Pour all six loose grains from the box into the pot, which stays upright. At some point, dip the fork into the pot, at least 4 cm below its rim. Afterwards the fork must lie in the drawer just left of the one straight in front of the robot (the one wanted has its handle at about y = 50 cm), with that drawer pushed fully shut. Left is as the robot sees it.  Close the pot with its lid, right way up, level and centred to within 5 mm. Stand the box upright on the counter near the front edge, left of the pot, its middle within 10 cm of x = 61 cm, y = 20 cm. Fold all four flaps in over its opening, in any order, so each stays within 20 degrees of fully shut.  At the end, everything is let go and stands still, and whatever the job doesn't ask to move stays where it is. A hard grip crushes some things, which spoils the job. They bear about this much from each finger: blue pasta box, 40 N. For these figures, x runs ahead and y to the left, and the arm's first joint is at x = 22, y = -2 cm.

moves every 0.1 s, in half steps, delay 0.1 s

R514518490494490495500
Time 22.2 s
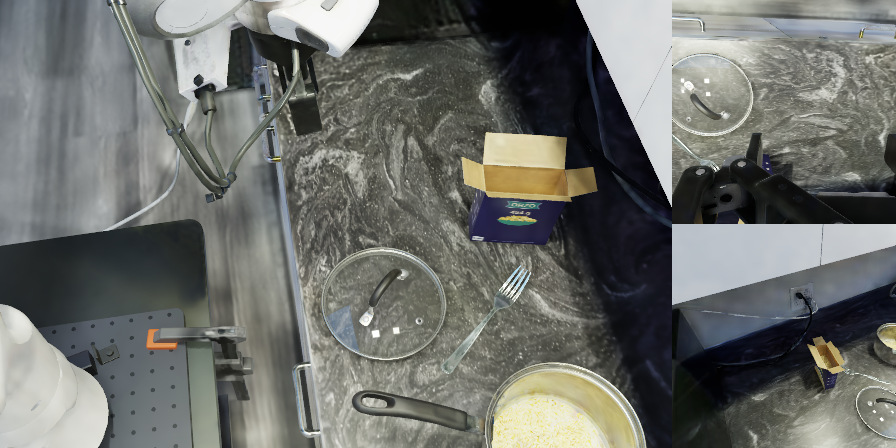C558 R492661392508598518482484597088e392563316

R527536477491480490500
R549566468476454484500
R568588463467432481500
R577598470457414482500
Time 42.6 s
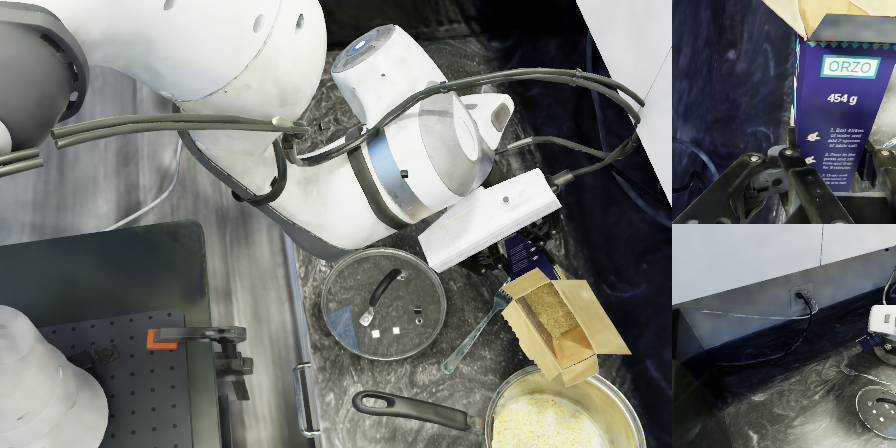C558 R559694355560577479420556479040e449566327

R527490444533530465490
R523492453531522470490
R522494462528516475490
R514502479519508486490
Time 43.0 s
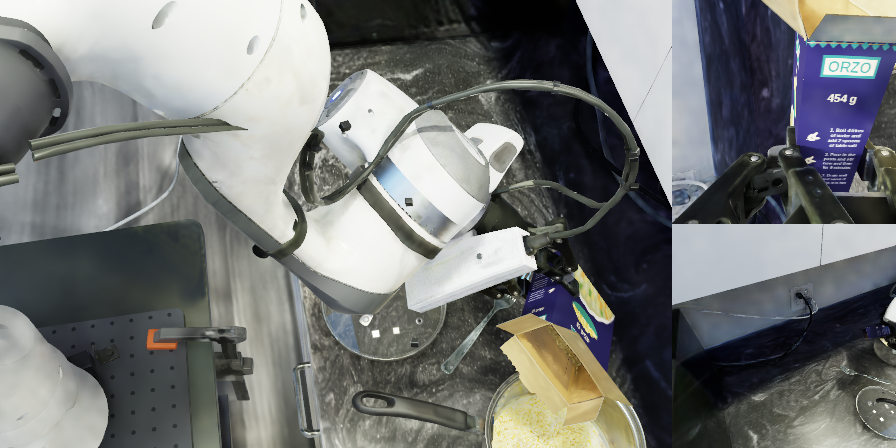C558 R564691345570568478431572504040e449566326

R506506494511502495490
R504510505
R503510510501494502490
R503510510501492502490
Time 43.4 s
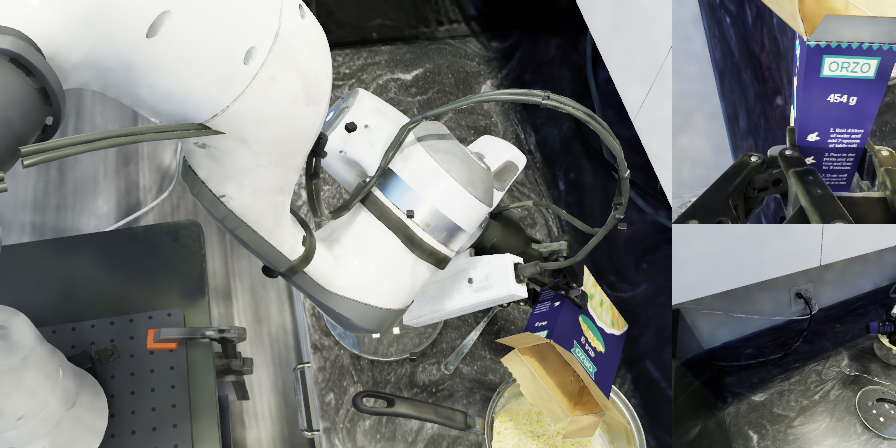C558 R565690342573565479436575512040e448566325

R503510510499492502490
R502510508498494501490
R504510505
R503510503
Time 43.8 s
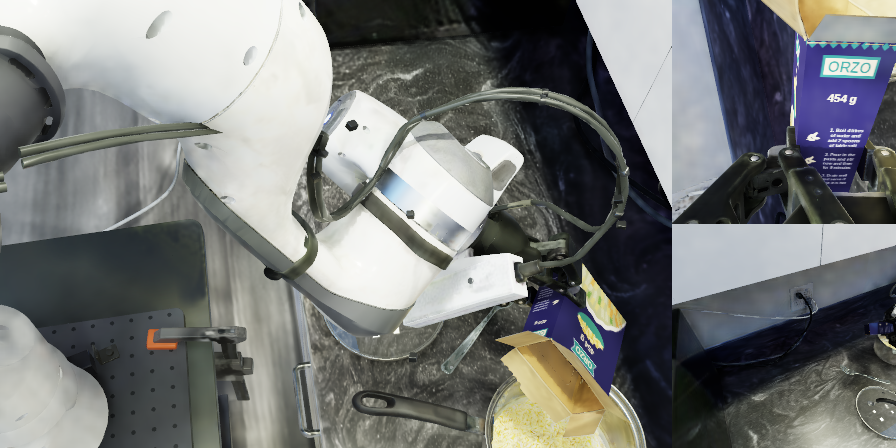C558 R564690343573565480435575511040e449566325

R503510503
R503508503
R505506503
R504504501
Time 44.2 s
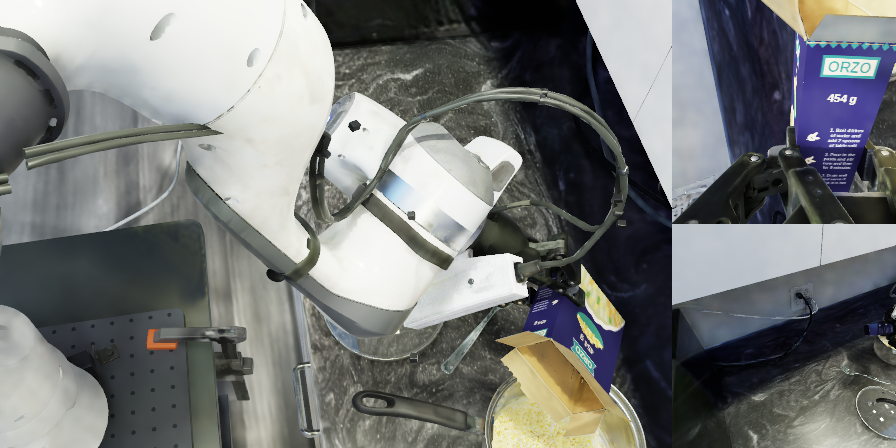C558 R564691343573566481435575510040e449566325

R504502501
hold
hold
hold
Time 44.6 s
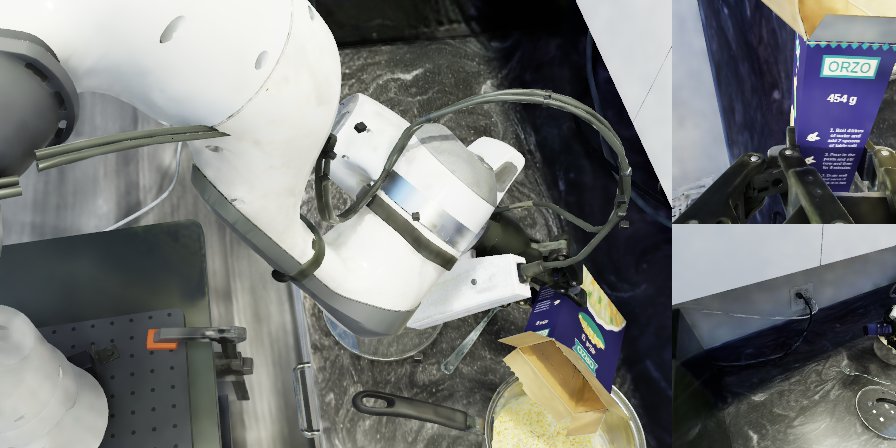C558 R565691344573566481435575510040e450567325

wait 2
R502492493507504496490
R505486488516510491490
R509480481523514487490
R510476478528518483490
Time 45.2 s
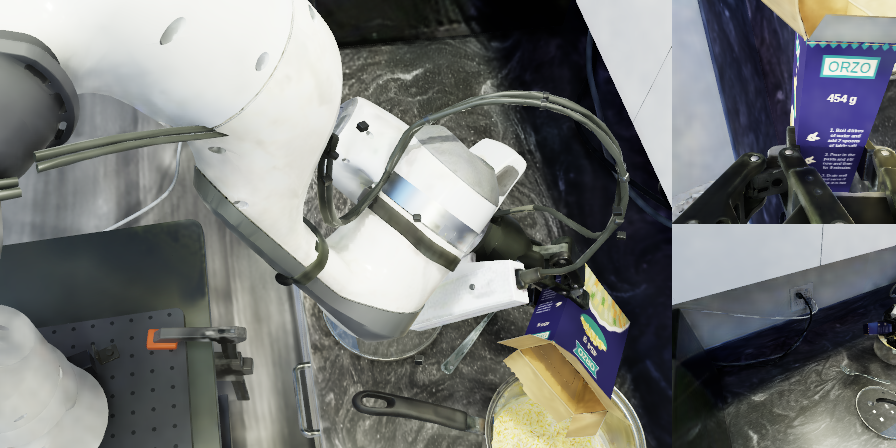C558 R566691343574565482437576515040e450567325

R507470475533520479490
R505466475537524476490
R503464474538524474490
R500464473537526472490
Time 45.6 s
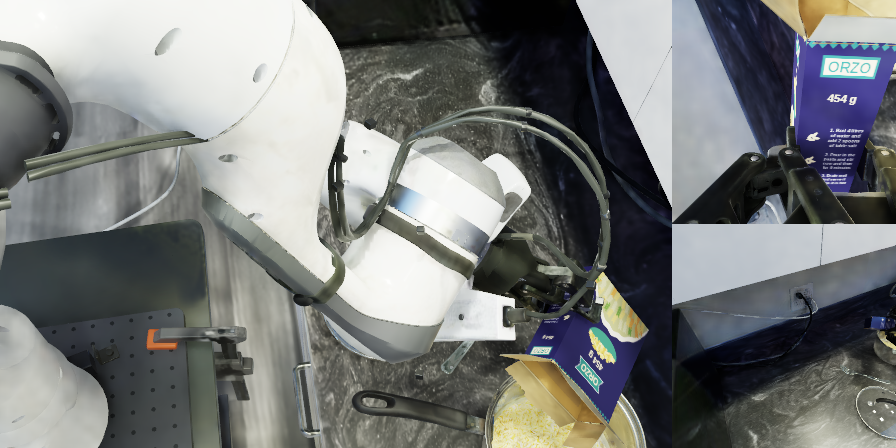C558 R568689339578560484447577535040e450566324

R493466471535526471490
R486468469534526469490
R477472467534526467490
R473472466534528467490
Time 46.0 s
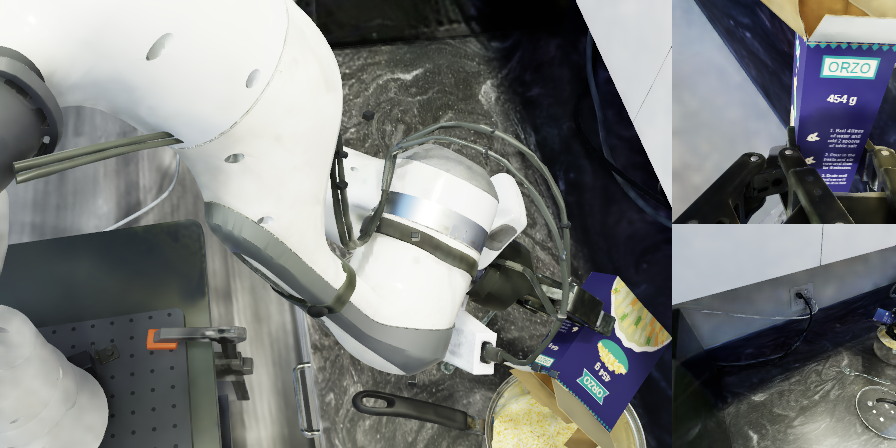C558 R570686335584552485464575556040e449566323

R469474466531528465490
R467474466531526464490
R465476467528526462490
R460480466528526462490
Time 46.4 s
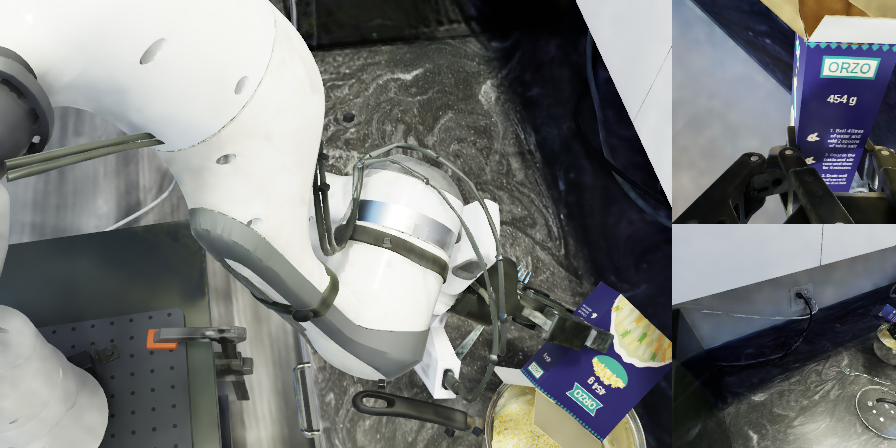C558 R569685331589541481485567572040e448566323

R459482469526526461490
R457486469526524461490
R458492473522524462490
R459498475521524464490
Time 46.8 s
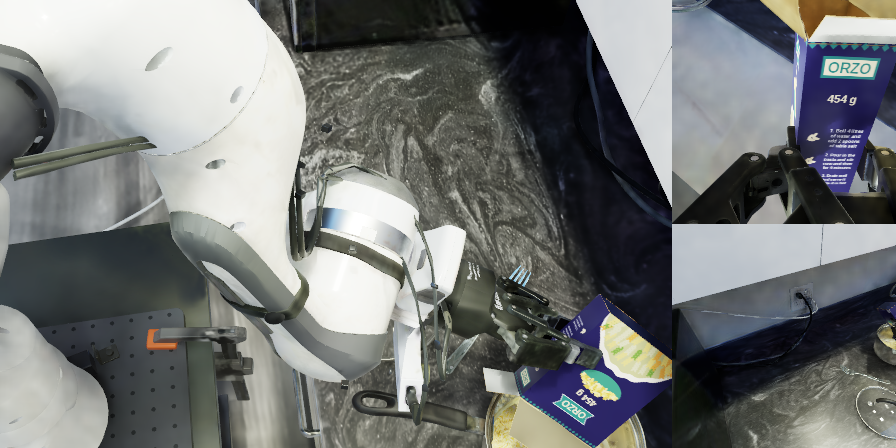C558 R566683327593527474507556583040e448566324

R462504478516522470490
R465506481515520474490
R472504483507514483490
R477502486502510491490
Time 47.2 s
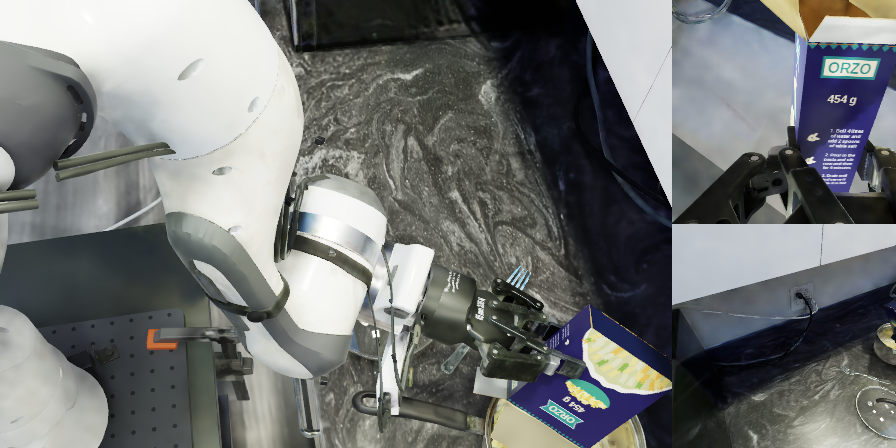C558 R563684325593516468522544587040e451567325

R481498487498508494490
R482496489497506497490
R483494491495506497490
R483496491495506497490
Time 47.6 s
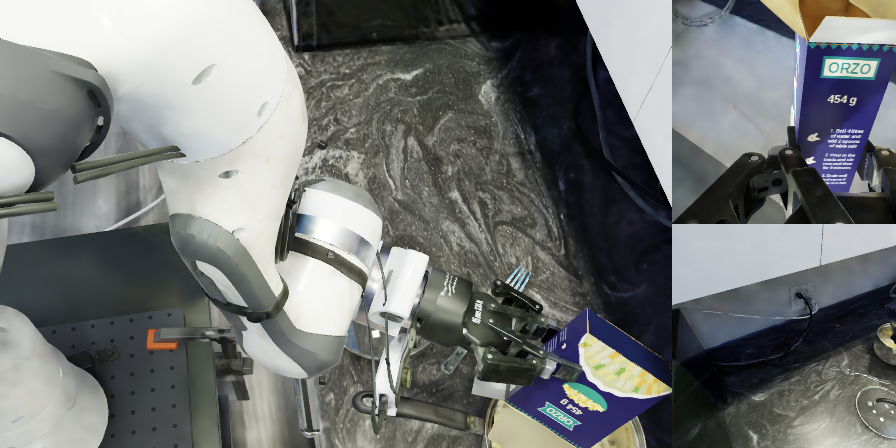C558 R563684325593514467525542587040e453568326

R483496493496504499490
R488498493
R492498494
R498494494
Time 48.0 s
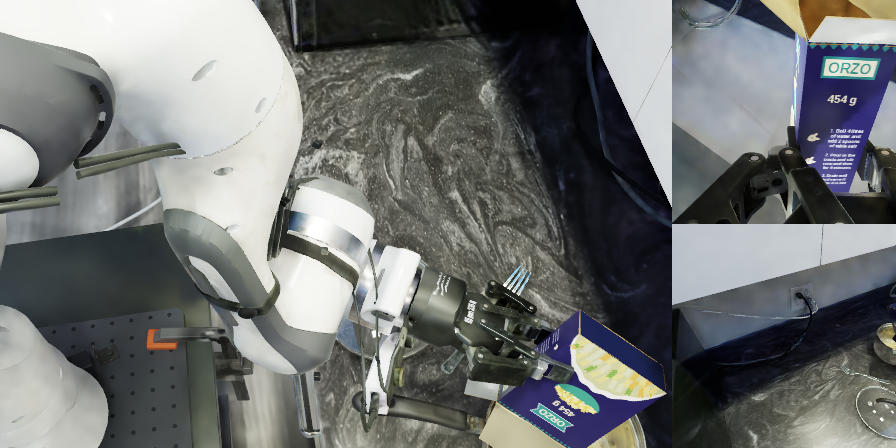C558 R561684324593513465527542587040e452568326

R501494496
R501494498
R500494500
R500494500
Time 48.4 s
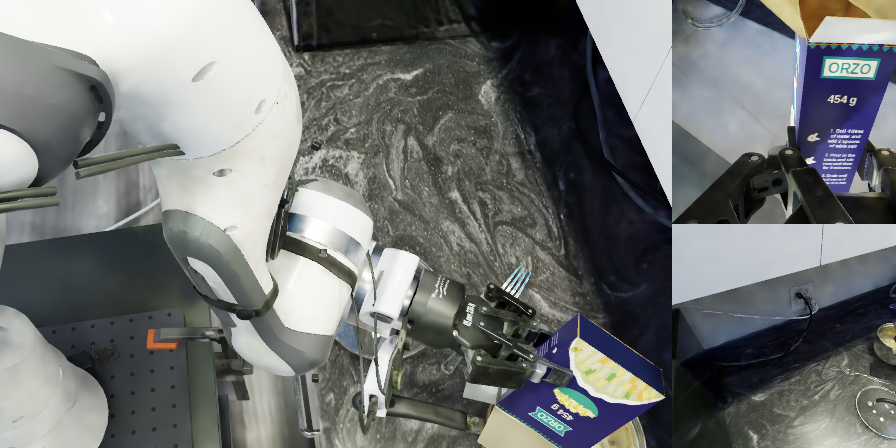C558 R561684324593513464527543586040e452568326

R500494500
hold
hold
hold
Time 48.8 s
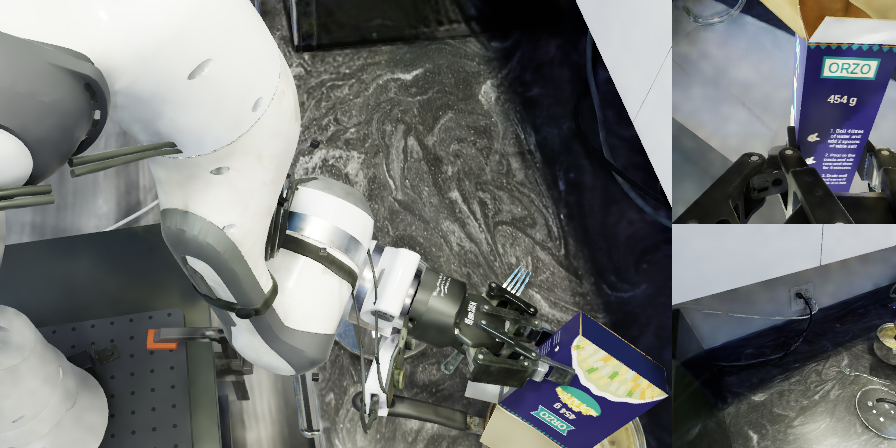C558 R561683324593512464527543586040e452568326

R498504501
R498504501
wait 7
R507496508492494509490
R511494515483486520490
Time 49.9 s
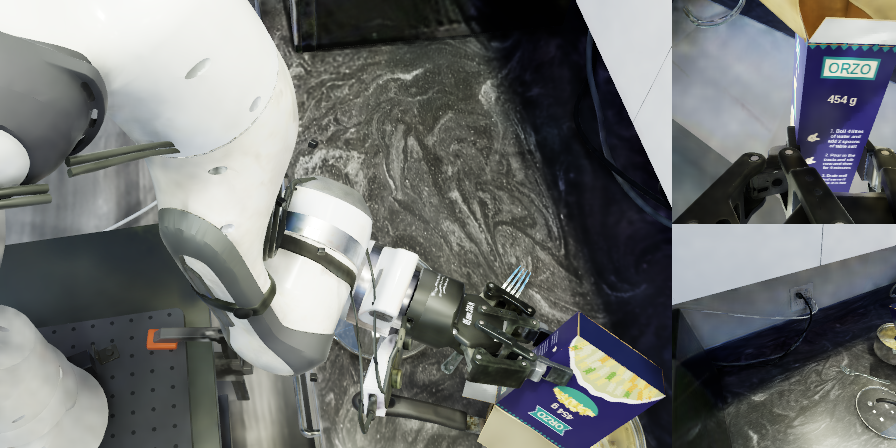C558 R560684324593513465526544586040e451567326

R517482528467474535490
R522470539455464545490
R516452552440452552490
R505440557432446552490
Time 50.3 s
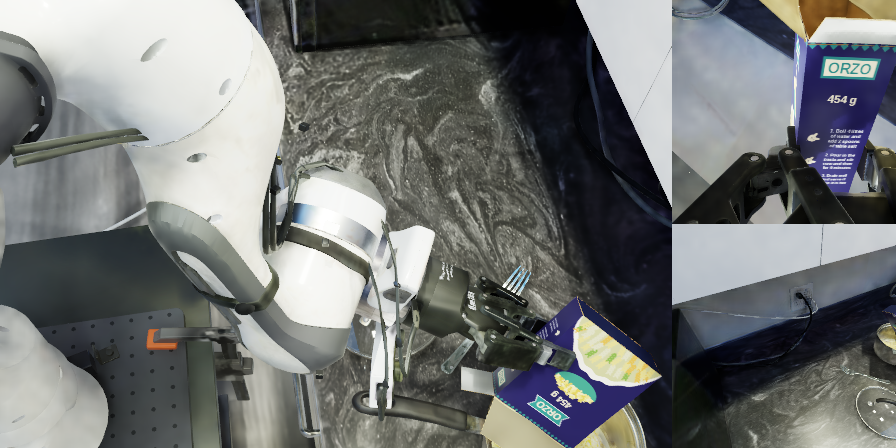C558 R561684329592527473506560580040e445565325

R477424563422440545490
R454416568415434538490
R422408572411434525490
R399402574412434512490
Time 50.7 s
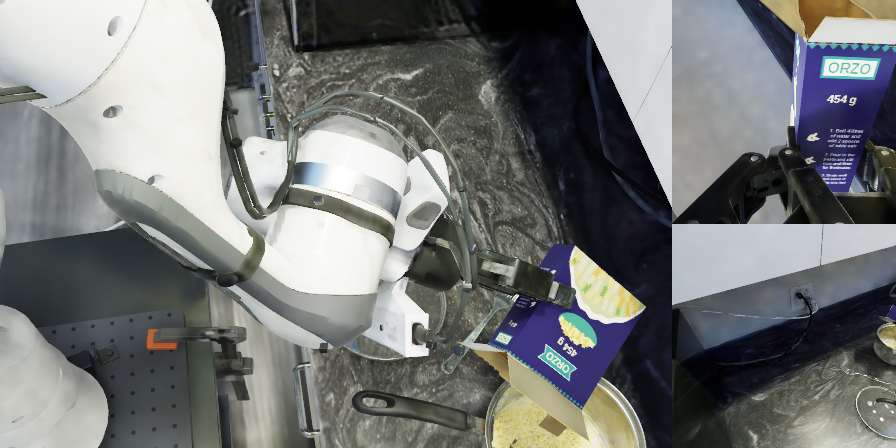C558 R557674340590543488467582547040e430561324

R389414574411446502490
R385428568411458496490
R404456554416476492490
R422478538419490489490
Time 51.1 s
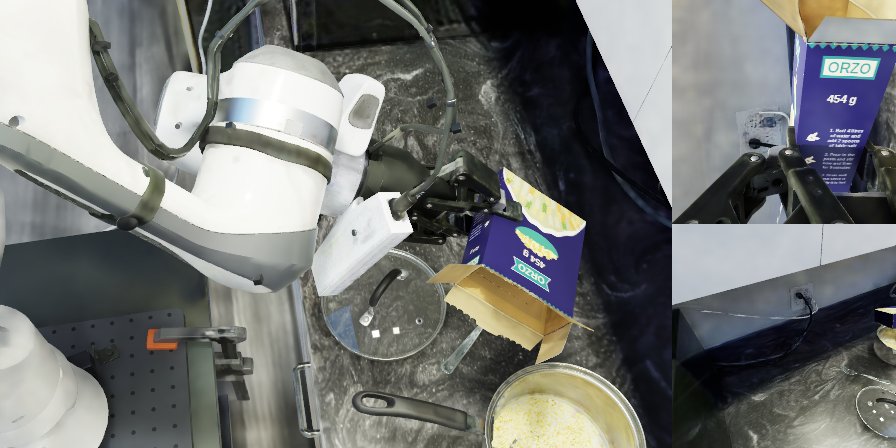C558 R542662354590544496456590497040e409560326

R449502520424508485490
R470518511430518482490
R486530508437524484490
R495540512444524488490
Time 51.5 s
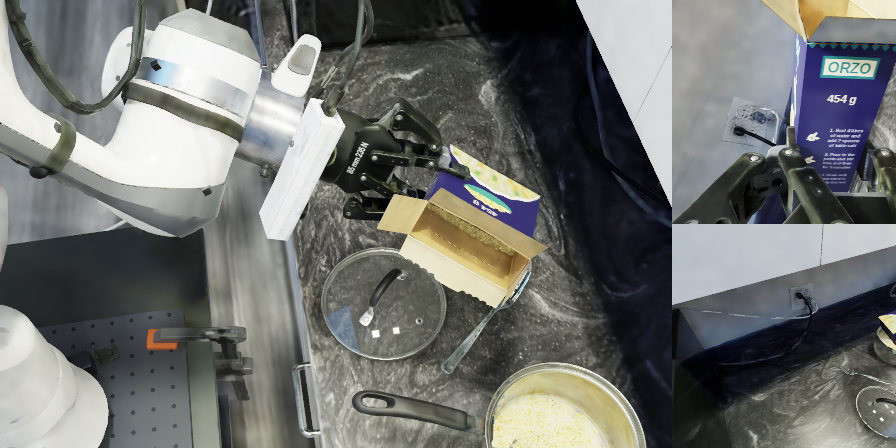C558 R532661361593533481463586465040e399562332

R502552520452522494490
R505564532458520498490
R509570543463518503490
R507574552466516506490
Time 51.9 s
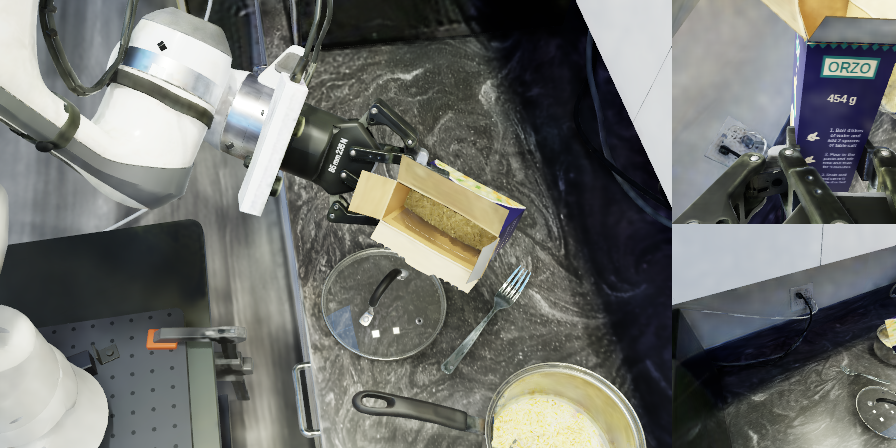C558 R528665362592518466465576445040e411561336

R505582559470514511490
R498588563469514514490
R487598575465510517490
R477606584460508520490
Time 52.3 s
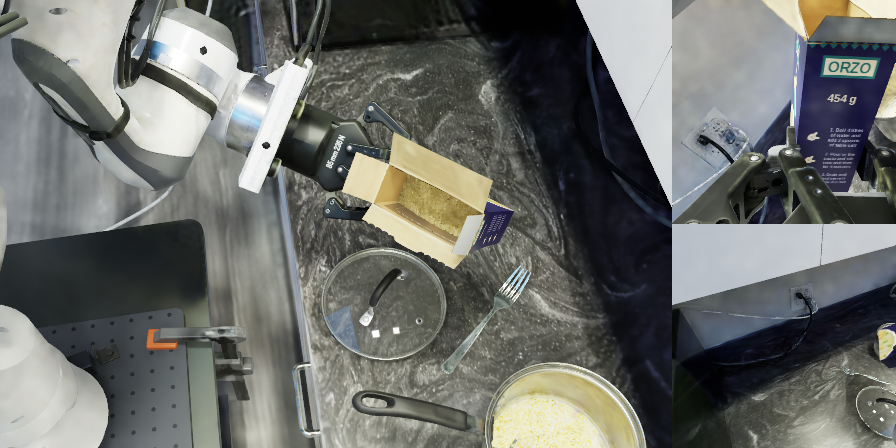C558 R527673368590512459461564434040e437564338

R467624598454506529490
R462638608447506533490
R453648615445504538490
R448652618444502542490
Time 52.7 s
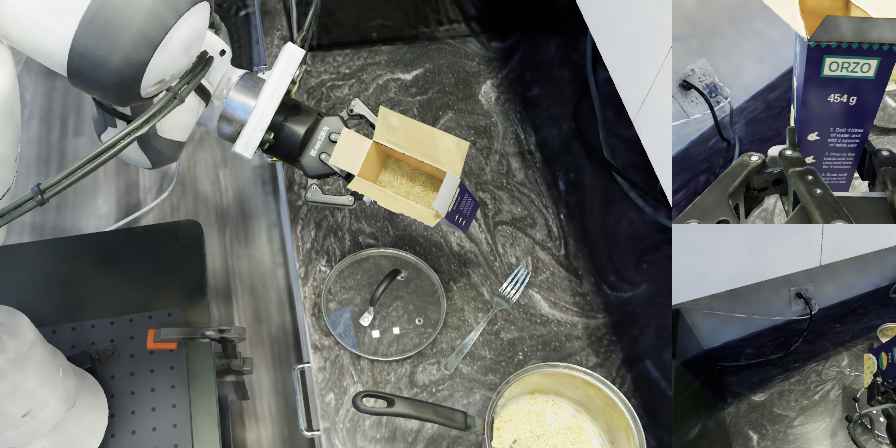C558 R521687382590514458456541420040e458577347

R449644607450502540490
R454632596453502537490
R467612571464504528490
R477596549473504521490
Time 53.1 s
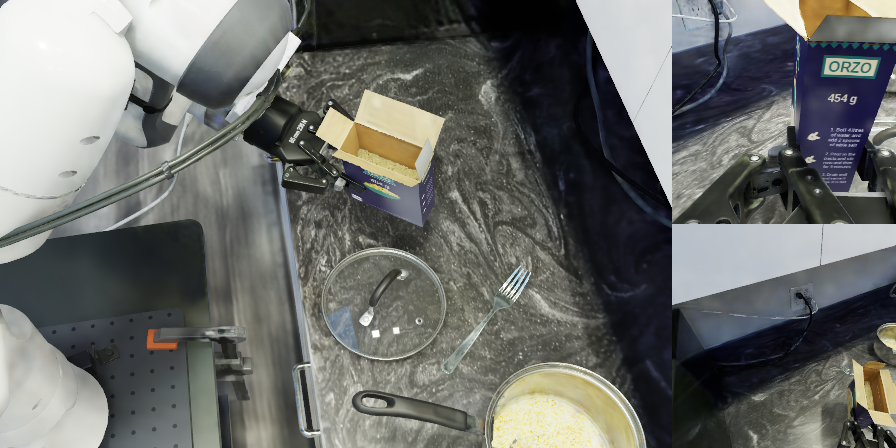C558 R513706398588522458455510411040e468593361

R489582526483506512490
R495572512489508505490
R499558504492508500490
R501548504495506497490
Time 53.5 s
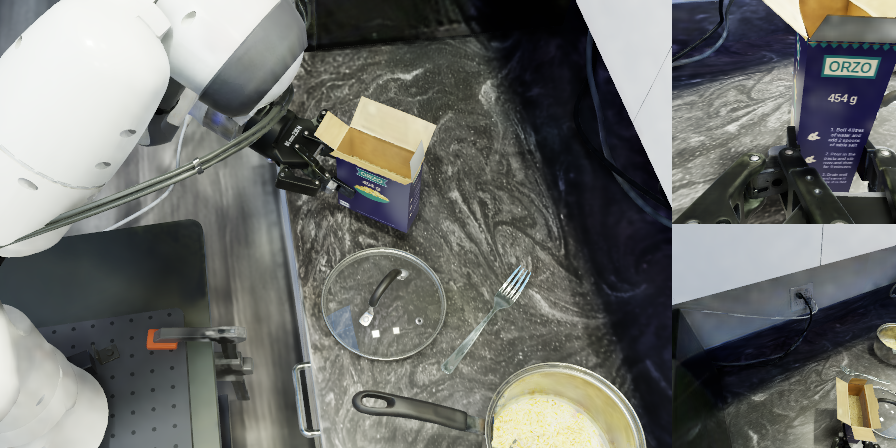C558 R510717403586525456455499411040e471602368

R501538504497506497490
R501534504497504497490
R501526504498504494490
R501520504498502494490
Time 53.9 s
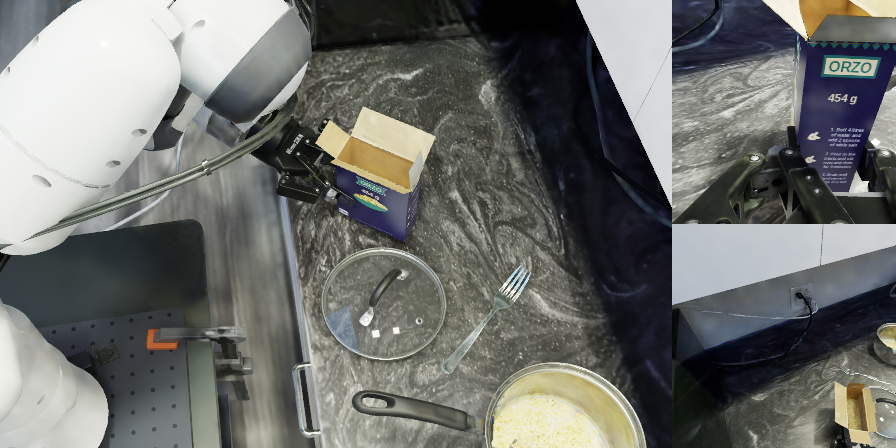C558 R510721403585526454453497412040e472606370

R501514504498502494490
R501510504498502494490
R503510503498502494490
R502510501498502494490
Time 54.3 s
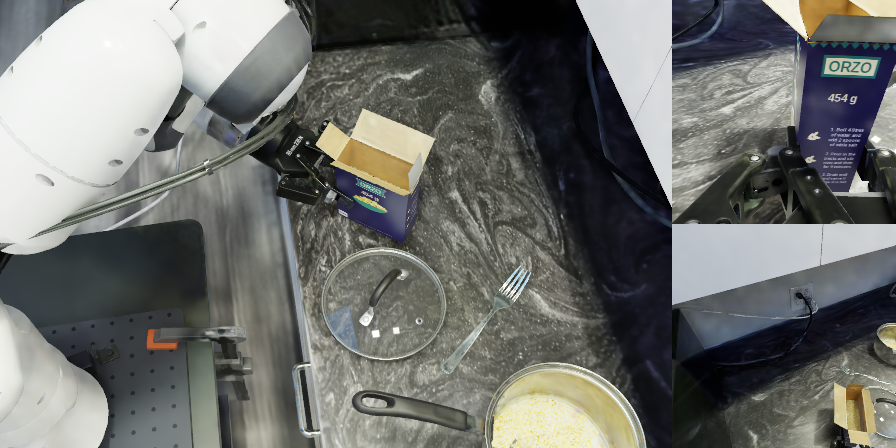C558 R510722403585525454453497412040e472607370

R501510502
R501510502
R501506502
hold
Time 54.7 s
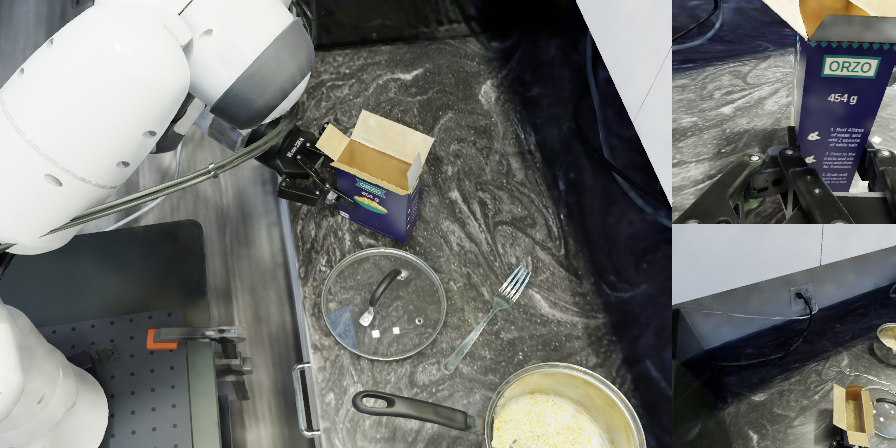C558 R510724403585523453453496412040e472610371

hold
hold
hold
hold
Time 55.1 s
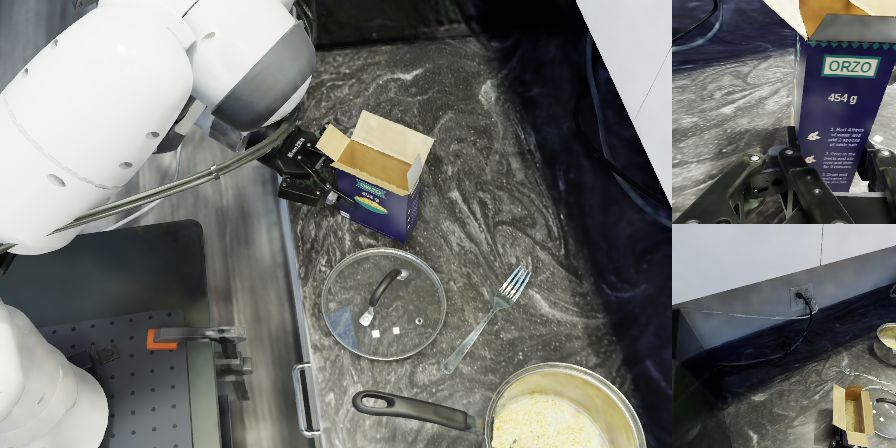C558 R511724404585523453452497412040e473610372

R498498499502500499530
R498498499501500502530
R498498499501500502530
R498500499501500502523
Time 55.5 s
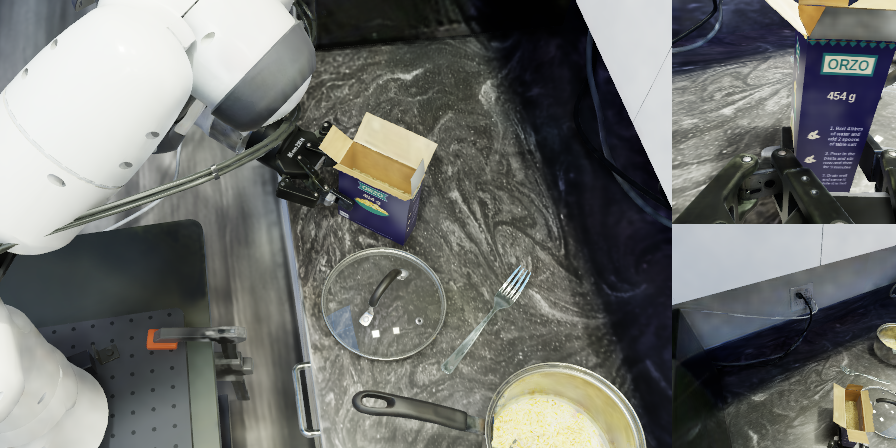C558 R511724403585523453452498412052e473610372

R498500499501500502514
hold
hold
hold
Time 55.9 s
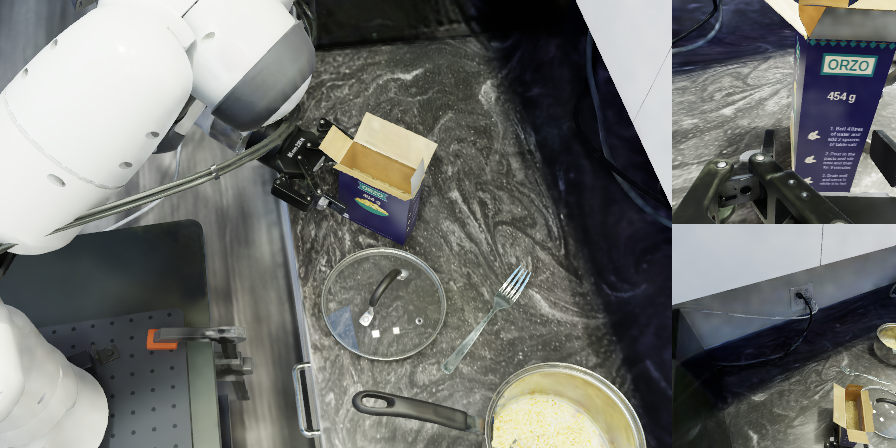C558 R511724404585523453452498412071e473610372

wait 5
R481496508
R465490517
R443482532
R427476543502498501500
